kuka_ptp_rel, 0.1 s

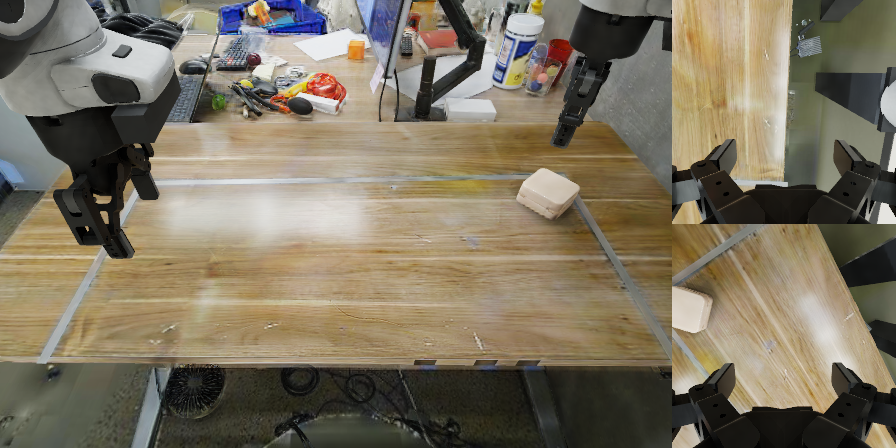R joints -6 -9 1 -125 0 116 71, 496 -294 322, 0 -1 -100, -86 52 0, 85. L joints 1 -41 0 -154 -1 112 45, 326 251 311, -1 -1 -100, -100 -2 1, 85. Camera 13 26 626, 70 0 -72, 0 -100 -1

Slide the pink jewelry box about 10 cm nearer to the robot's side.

R: PTP_REL {A1 -0.08, A2 5.63, A3 -1.00, A4 5.29, A5 0.15, A6 0.34, A7 4.51}
